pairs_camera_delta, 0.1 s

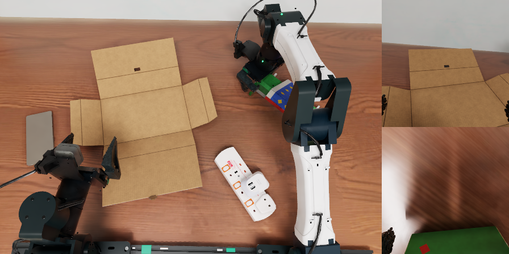R 204 -151 843, -5 35 94, 73 -63 27, 102. L -220 34 595, 15 -86 49, 99 9 -14, 103. Camera 750, -1 -39 -92

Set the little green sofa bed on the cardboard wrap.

R: position x=+0 y=-2 z=+0 rotation rx=+0.8 ry=+0.0 rz=+0.0 grip=-4 | L: position x=+0 y=+0 z=+0
